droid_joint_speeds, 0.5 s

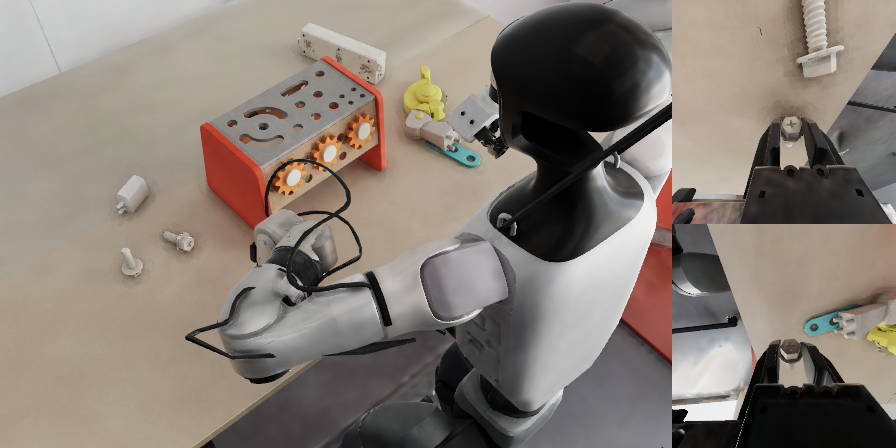R joints -116 -79 116 -28 44 46 46, 238 -185 80, 2 -5 -100, 100 -2 2, 23. L joints -47 81 -59 -40 2 74 -71, 181 247 19, -5 13 -99, -97 -26 2, 22. Camera -220 415 780, 52 -35 -78, -55 -83 0

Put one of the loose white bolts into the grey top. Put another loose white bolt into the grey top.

[-0.02, 0.35, -0.39, 0.90, 0.48, -0.08, 0.17, 0.93, 0.00, 0.00, 0.00, 0.00, 0.00, 0.00, 0.00, 0.94]
